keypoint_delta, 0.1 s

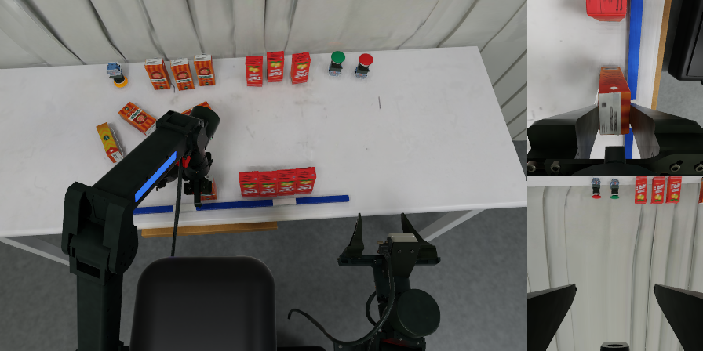R 217 666 196, -1 8 100, -100 0 -1, 79. L -150 838 338, -1 100 -3, 7 -3 -100, 29. Camera 927, 0 92 39, 100 0 0

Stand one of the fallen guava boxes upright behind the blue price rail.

R500500500504500500495500500 L500500501505499486504501510
